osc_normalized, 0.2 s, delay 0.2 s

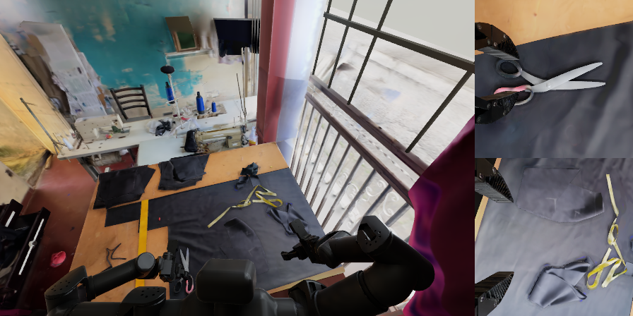R 303 -281 209, 36 21 -91, 50 -87 0, 105. L 215 288 60, 4 0 -100, 6 -100 0, 53. Camera -73 -50 1246, 69 2 -72, -1 -100 -3

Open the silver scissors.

[0.000, 0.000, 0.000, 0.000, 0.000, 0.000, -1.00, -0.038, -0.021, -0.001, 0.003, 0.006, -0.005, -0.03]
